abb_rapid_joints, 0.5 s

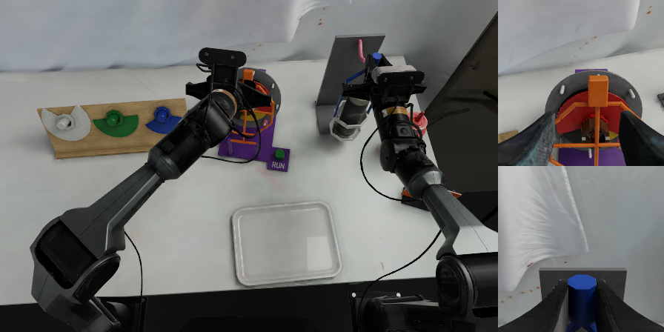R joints 6 89 -53 5 -28 -5, 481 -277 320, 100 3 -4, 3 -100 0, 18. L joints -42 106 -99 33 44 -45, 445 15 301, 79 -16 -59, -20 -98 1, 45. Camera -5 -8 871, 42 0 -91, -2 -100 -1
T_ROB_R: MoveAbsJ [6.2,89.3,-53.4,5.0,-28.0,-4.7], vmax, fine, tool0;
T_ROB_R: g_MoveTo 17.7;
T_ROB_L: MoveAbsJ [-41.8,106.2,-99.4,32.6,44.2,-45.2], vmax, fine, tool0;
T_ROB_L: g_MoveTo 45.3;

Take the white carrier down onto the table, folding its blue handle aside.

T_ROB_R: MoveAbsJ [6.0,87.5,-50.4,4.4,-29.4,-4.3], vmax, fine, tool0;
T_ROB_R: g_MoveTo 2.6;
T_ROB_L: MoveAbsJ [-40.7,103.4,-95.8,30.5,42.4,-42.4], vmax, fine, tool0;
T_ROB_L: g_MoveTo 46.0;
